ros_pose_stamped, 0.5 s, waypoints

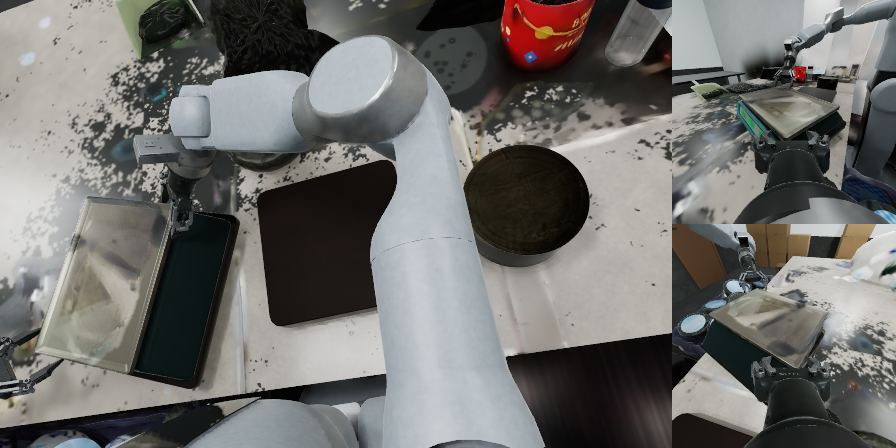R 462 253 149, -16 69 -71, 97 23 0, 81. L 261 521 145, 49 -77 -41, -84 -54 0, 83. Camera 105 -226 867, 34 18 -92, -16 -96 -24
right_pose: {position: {x: 0.4622, y: 0.2528, z: 0.1486}, orientation: {x: -0.572, y: -0.725, z: -0.238, w: 0.301}}
right_gripper: {position: 0.0813}
left_pose: {position: {x: 0.2613, y: 0.5210, z: 0.1446}, orientation: {x: 0.737, y: -0.405, z: 0.474, w: 0.261}}
left_gripper: {position: 0.0827}

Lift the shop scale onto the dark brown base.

right_pose: {position: {x: 0.4343, y: 0.2491, z: 0.2102}, orientation: {x: -0.534, y: -0.737, z: -0.237, w: 0.340}}
right_gripper: {position: 0.0708}
left_pose: {position: {x: 0.2767, y: 0.4718, z: 0.2041}, orientation: {x: 0.722, y: -0.405, z: 0.499, w: 0.257}}
left_gripper: {position: 0.0719}
